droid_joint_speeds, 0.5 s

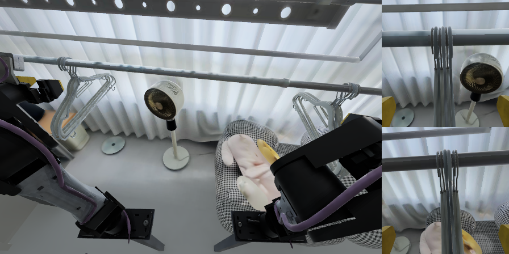R joints -78 66 49 -17 -67 -29, 208 -469 280, 97 -12 -22, -13 -99 -4, 94. L joints 57 92 69 -4 63 24, 349 496 281, 97 -14 -21, -14 -99 1, 93. Camera -86 15 564, 66 0 -75, 2 -100 2

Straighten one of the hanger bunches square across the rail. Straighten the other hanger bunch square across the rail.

done
